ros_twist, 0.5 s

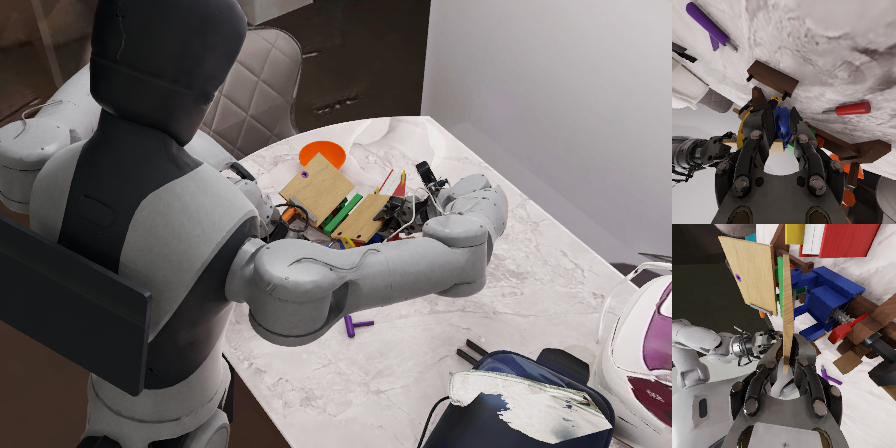R 491 -131 138, -5 84 -54, 5 -53 -84, 7. L 376 -39 62, 31 -53 -79, 19 85 -49, 14. Camera -613 -669 1398, 60 35 -72, 50 -87 0

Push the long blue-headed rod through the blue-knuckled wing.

right_twist: {linear: {x: 0.000, y: 0.000, z: 0.000}, angular: {x: 0.00, y: 0.00, z: 0.00}}
right_gripper: {position: 0.000}
left_twist: {linear: {x: 0.013, y: 0.000, z: 0.000}, angular: {x: 0.00, y: 0.00, z: 0.00}}
left_gripper: {position: 0.000}
